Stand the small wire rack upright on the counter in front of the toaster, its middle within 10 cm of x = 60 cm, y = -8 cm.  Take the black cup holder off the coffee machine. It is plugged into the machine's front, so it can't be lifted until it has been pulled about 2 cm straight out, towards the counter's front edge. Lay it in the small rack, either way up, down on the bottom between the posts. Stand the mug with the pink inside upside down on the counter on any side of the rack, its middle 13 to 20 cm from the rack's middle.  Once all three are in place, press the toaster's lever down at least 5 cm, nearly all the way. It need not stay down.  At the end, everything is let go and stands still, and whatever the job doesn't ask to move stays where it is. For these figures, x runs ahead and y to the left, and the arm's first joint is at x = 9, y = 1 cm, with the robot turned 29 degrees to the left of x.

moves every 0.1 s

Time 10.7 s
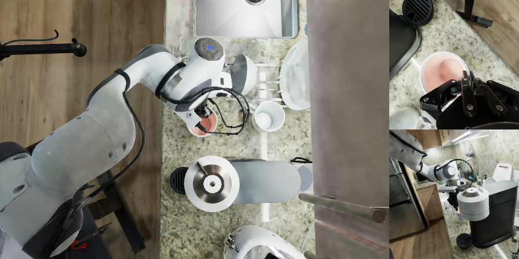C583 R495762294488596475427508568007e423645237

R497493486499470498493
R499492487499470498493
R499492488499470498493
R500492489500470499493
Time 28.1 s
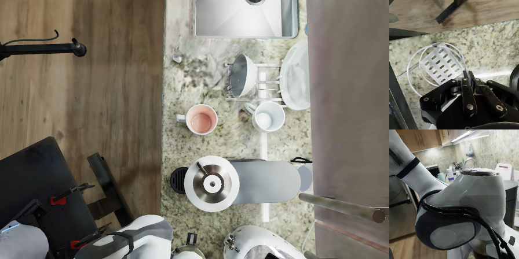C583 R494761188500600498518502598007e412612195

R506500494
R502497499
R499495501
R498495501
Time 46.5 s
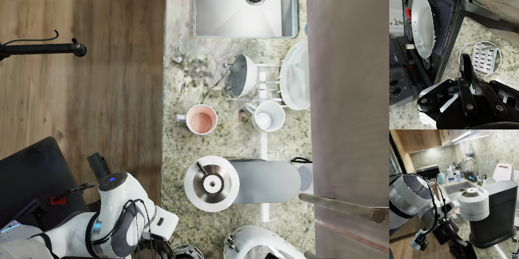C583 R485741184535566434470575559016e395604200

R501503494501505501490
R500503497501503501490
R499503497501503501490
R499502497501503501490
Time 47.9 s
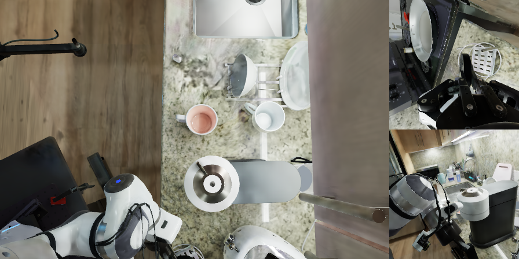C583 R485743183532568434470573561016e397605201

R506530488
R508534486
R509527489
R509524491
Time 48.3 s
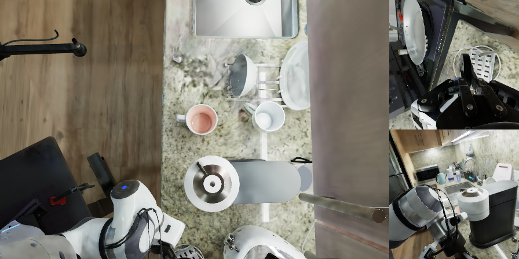C583 R485752179530569434469573562016e403609205

R509521493499500497490
R508518494499499497490
R508517494499499497490
R507514495
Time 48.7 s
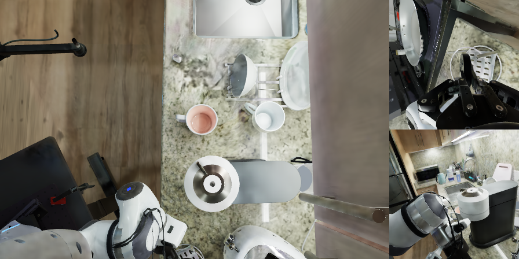C583 R486757178530568433470573561016e408612208

R506512496
R506510496
R505509497
R505509496
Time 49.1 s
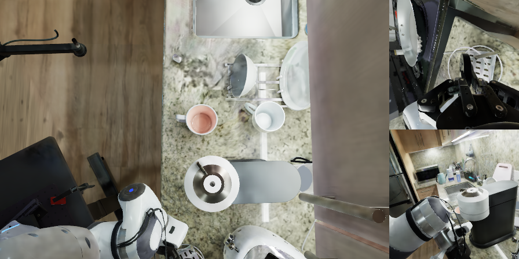C583 R487760176530568433470573561016e411614210

R505508497
R504506498
R504503499
R503501499
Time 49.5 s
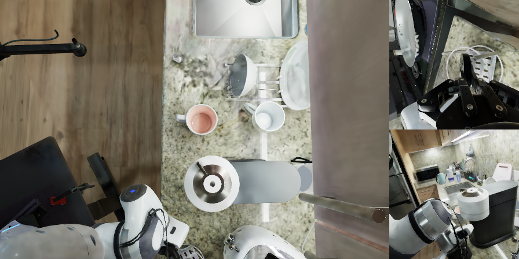C583 R488762176530568433470574561016e413616211

R503500500
R502500500
hold
R501500500500500498514
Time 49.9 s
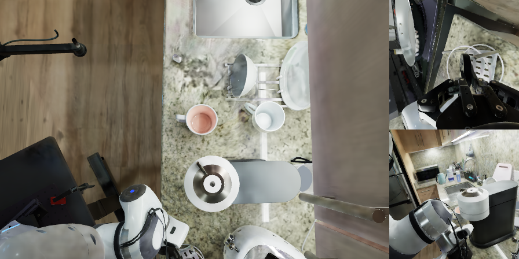C583 R488762176531567433471574561016e413616211

R500500499500500499509
R500500500500500500509
hold
hold
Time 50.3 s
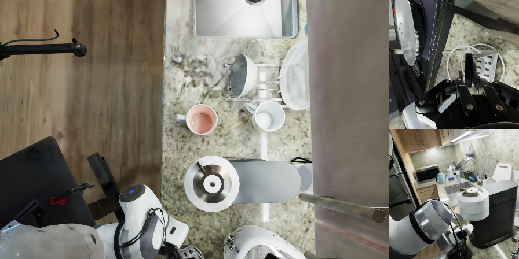C583 R489762176532567433471574561025e413616211

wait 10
R497497504
R496493507
R493484513
R490475518
R486455523
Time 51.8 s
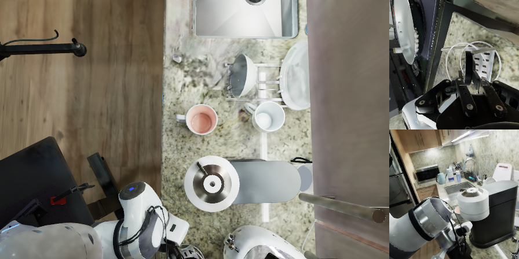C583 R489760179532568434470573561025e411614210

R482439525498499500500
R476440529495494501500
R472447531492489502500
R468464533488483504505
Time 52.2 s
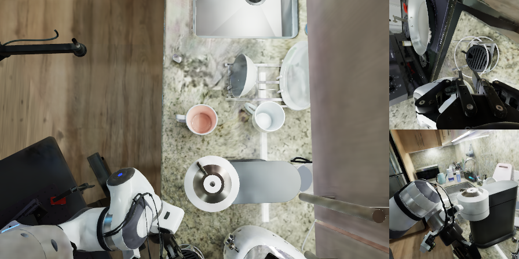C583 R487746188537565434466576556026e400608206

R467478533485479505505
R470488534482475506507
R473493534480473505500
R476495535479472505505
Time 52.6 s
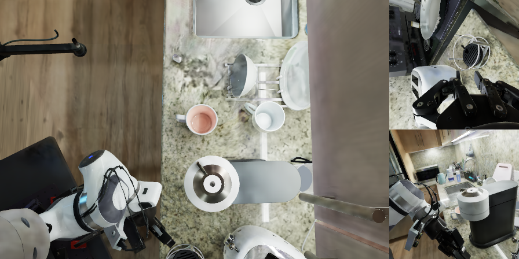C583 R480744198547559435452579537034e395606206

R479496536479472505500
R482498539478472505505
R485500541478472504500
R488502545477473504505
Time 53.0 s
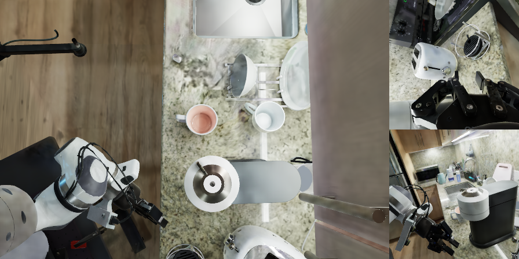C583 R474745212563550441439579502040e393607212

R490504548476473503500
R494505552474474503500
R498507557474474503500
R502509563473475502500
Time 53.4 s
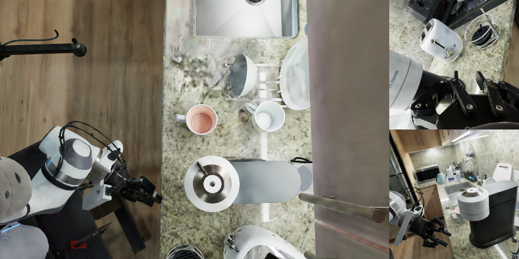C583 R471747228575542449439572468041e393610222

R505511567472476502500
R507514571471477501500
R508516573471478501500
R508517575471478501500
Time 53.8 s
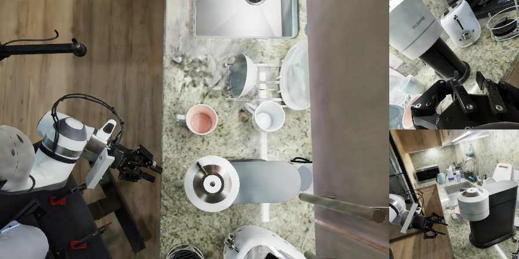C583 R471751248585533458447557437041e393618234

R508518575471478501500
R509518574471479499500
R510519573471479498500
R512522569471481495500
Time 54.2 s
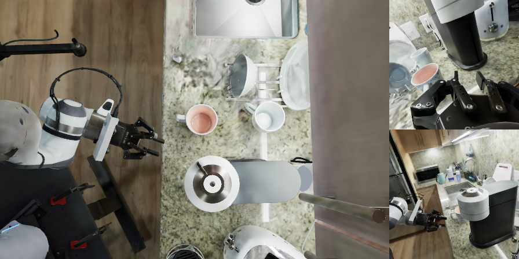C583 R473756269592526470462534414041e393629246

R513525566470483492500
R515526557472486488500
R515528551475488486500
R514525541479491486500
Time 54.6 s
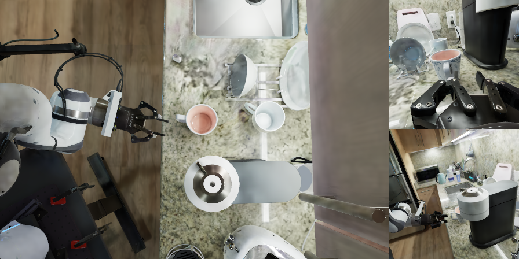C583 R476762283596515477475514404041e393641256

R513521535482492487500
R510513527487494489500
R507506522491495490500
R504500516495497492500
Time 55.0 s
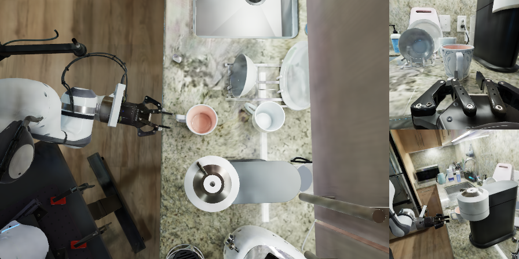C583 R480770290598503481481501402041e393655262

R502496512497497494500
R500494509498498495500
R499493507499498496500
R498493506499498496500
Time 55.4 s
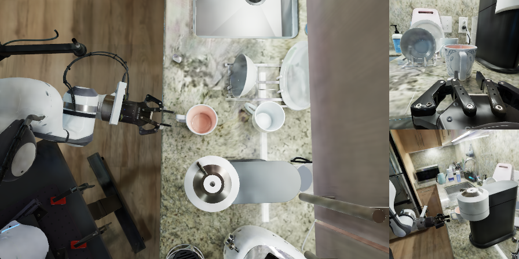C583 R481770291598502481481500402041e393657263

R497493506499498496500
R497495505499498497500
R498497504499498498500
R499499501
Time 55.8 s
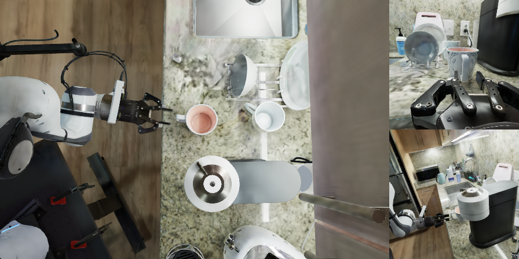C583 R480768293599499483483500401041e391658264

hold
hold
hold
hold
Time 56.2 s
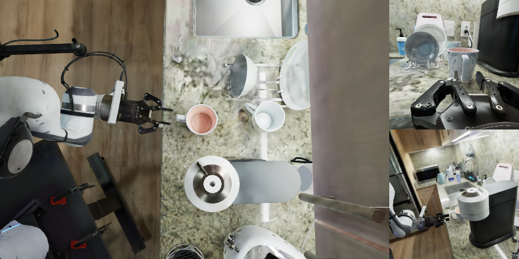C583 R480768293599498484484499401041e391658264

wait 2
R508501499
R517503498
R524503496
R527505495
R524507496
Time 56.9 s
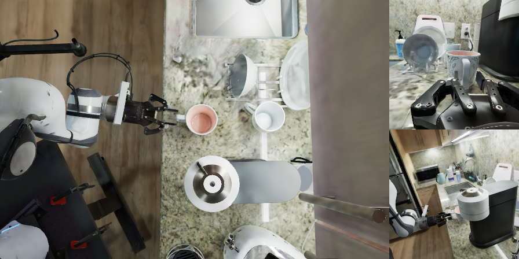C583 R486767291599496484484499401041e393659263

R520509498501501502492
R516509500501501503492
R513509501501500503495
R511509501501500503500
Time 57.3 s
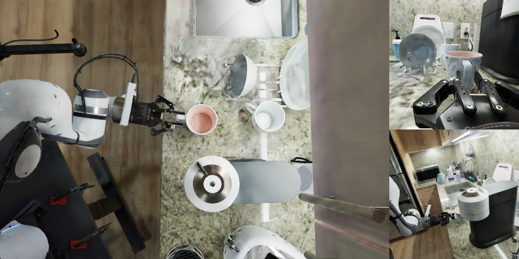C583 R490767291599495483483500401033e395660263

R511508501501500503500
R512508501501500503500
R513508501501500503500
R510508501501500503500
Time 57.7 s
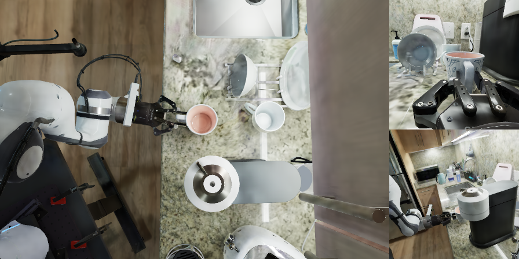C583 R493767291599495484484500401034e396660263

R507508501501500503500
R505508501500500503500
R503508501500500504500
R503508501500500504466
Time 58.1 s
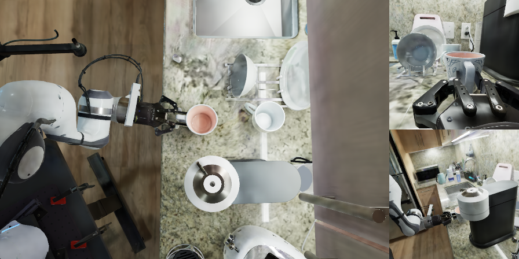C583 R493768291599496484484500401032e396661263

R503507501500501503466
R503505500500501503469
R503503500500501502479
R502503499500501501486
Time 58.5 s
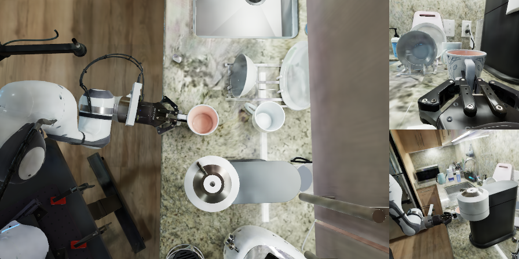C583 R494769291599497484484500401014e397660263

R501503499500500501486
R500503499500500501486
R499503499
R499503499
R499503499
R499503499
R499503499
R499503499
R499502499
R499502499
R499502499
R499503499
R499502499
R499502499
R497495498
R495488497
R491477495502500501490
R487466493503500501490
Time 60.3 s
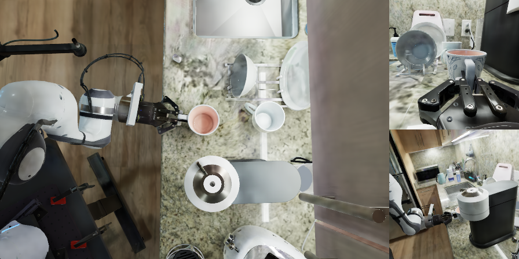C583 R494768291599499483483500401014e397659262

R481460486510501499490
R476455481516502497490
R471454474524503495490
R467457470529504494490
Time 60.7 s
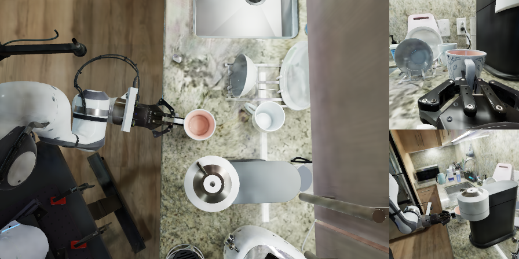C583 R490764287598503482482515403014e396652260

R465459466533504493490
R465460465535505492490
R468461464535505491490
R471461464535506489490
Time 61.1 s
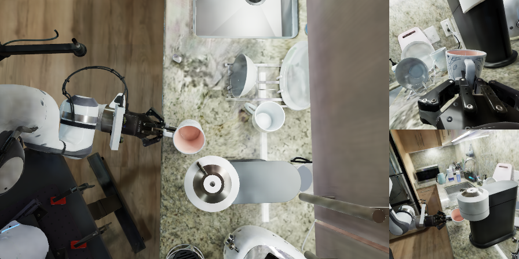C583 R483762280598508480478543412014e394645257

R475461465535506488490
R477462465534507486490
R480463466534508485490
R482463466533508484490
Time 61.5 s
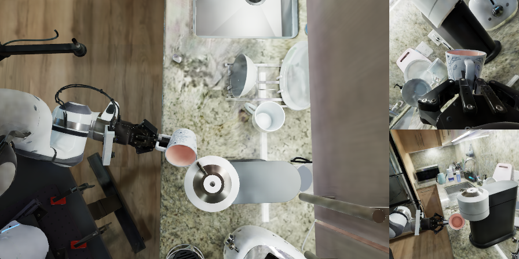C583 R477761269596511475475574437014e393640255

R484464466533509483490
R486465466533509482490
R488466466532509481490
R489467467532510481490
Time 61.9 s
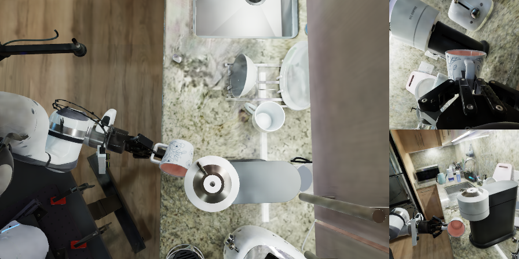C583 R474760260595511469479592468014e393638254

R490468467532510481490
R492469467531510481490
R494469468531510480490
R495470468530511479490
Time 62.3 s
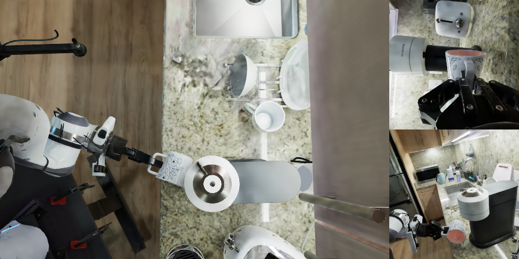C583 R473760253593511464487599497014e393638253

R496470469529511478490
R496471470529511477490
R497473471528511476490
R498475472527511476490
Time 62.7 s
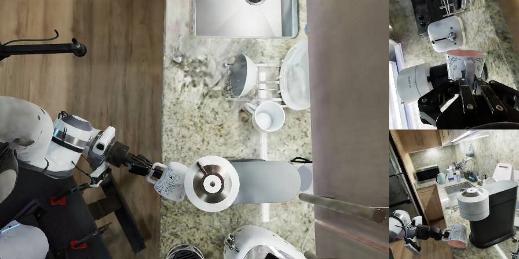C583 R472760244589511456505594533014e395638253

R500477473525511475490
R502479473524511474490
R504481475523512472490
R506482477523512472490
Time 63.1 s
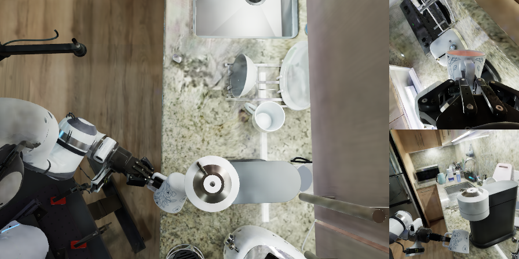C583 R472761237585509448526579556014e397639253

R508484479522513471490
R509485480521513471490
R510485481521514470490
R510486481520514470490
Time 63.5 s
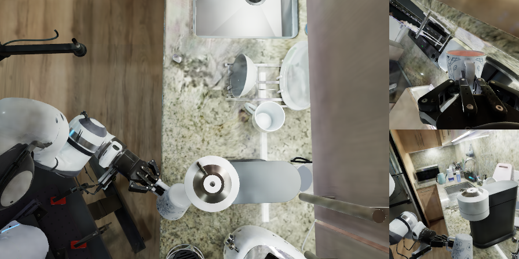C583 R474764231579507439549554569014e400643254

R510486482520514470490
R510486481519514470490
R508486483517513472490
R507486484516512474490
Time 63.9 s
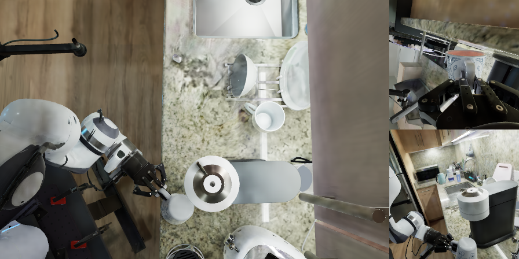C583 R477766226571506430567524570014e402647255

R505486486513511478490e473510518
R504486488510509481490
R502482494506506484490
R500479502501502486490
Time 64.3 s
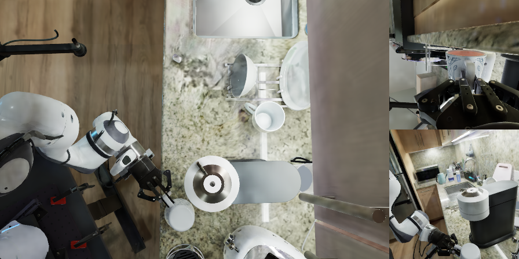C583 R479768222564508424576505564014e396651260

R497480504498500489490
R498482500497500492490e477506510
R499482496497501493490e485503506
R500480495497502494490
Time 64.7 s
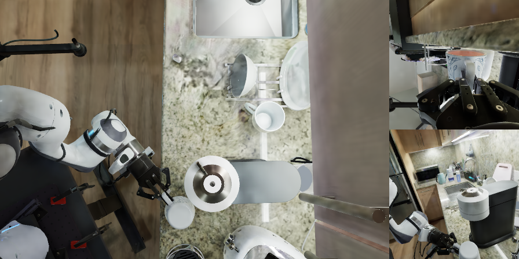C583 R479767223565506424576501565014e389653263

R499482497497501495490
R497486498497501497490
R496490499497500498490
R495493499
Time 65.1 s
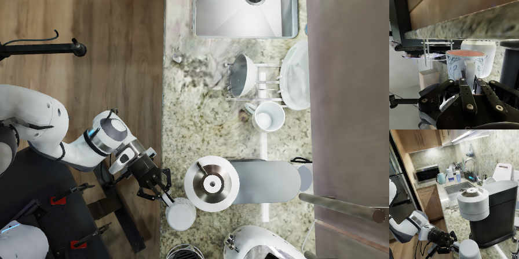C583 R479764222564503424576499564014e388653263

R496496499
R497498499
R499499498
hold
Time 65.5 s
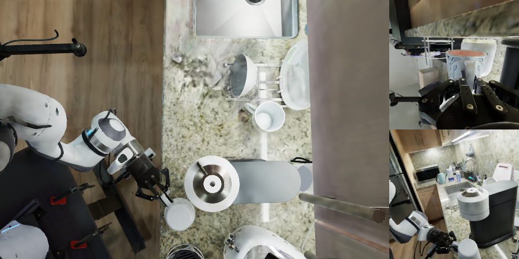C583 R479763222565501424576500565014e387654263

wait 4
R500506500
R500511500
R501513500
R501517500e487520510
R501520501e483524512
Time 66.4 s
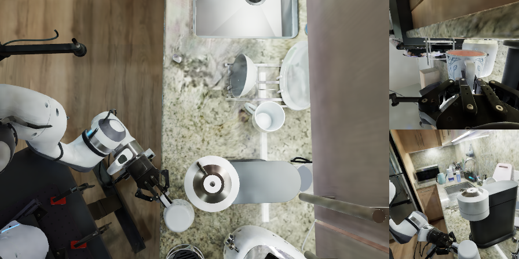C583 R478764221564502423577500564014e386654264

R502521503501500501490
R504518505
R506518506e477530513
R508518506e475532513
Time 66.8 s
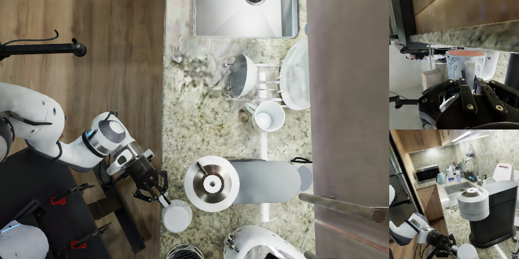C583 R476767220562503422578499562014e383658266

R509516506
R508513508499497500490
R508511507499497501490e486522507
R508510505499497501490e490517505
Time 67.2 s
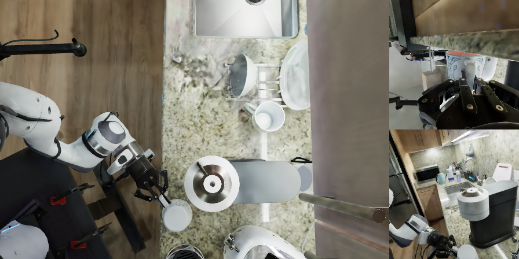C583 R476769221563502422578499563014e378662268

R509508505
R508508505499498501526
R506507504499498501526
R504505503499499501525
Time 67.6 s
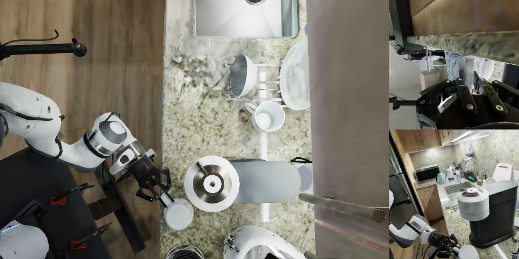C583 R479769222564501423577499564028e377664268

R501507502500499501516
R499508502501500501507
R499506501
R499504500
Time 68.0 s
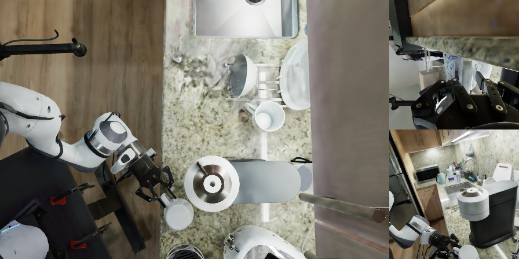C583 R479770222565501424576500565040e376666269

R499502499
R498501499
R498501499
R498501499
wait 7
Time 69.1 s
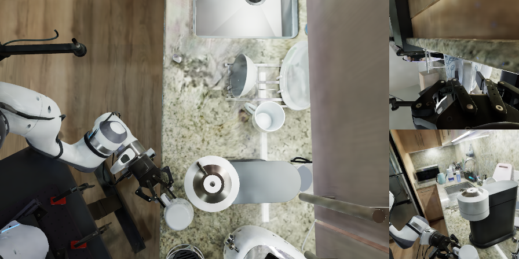C583 R479771222564502424576500564040e376666269

hold
hold
hold
hold
hold
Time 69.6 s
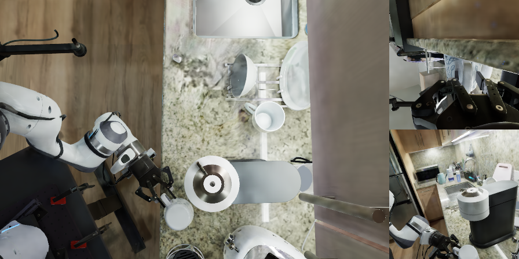C583 R479771222564502423577500564040e377666269

hold
hold
R495497505
R489495512
R482489521499499501500e472495501
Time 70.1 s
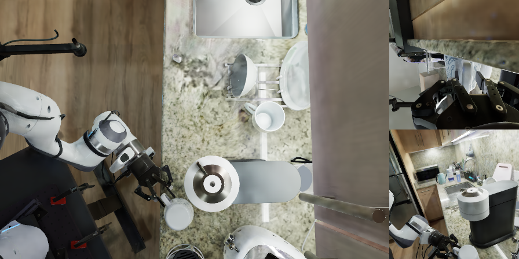C583 R478771223564503423577500564040e377665269

R476483527498499502500e463492501
R479472523494495507500
R483462515491491512500
R489453500488489519500
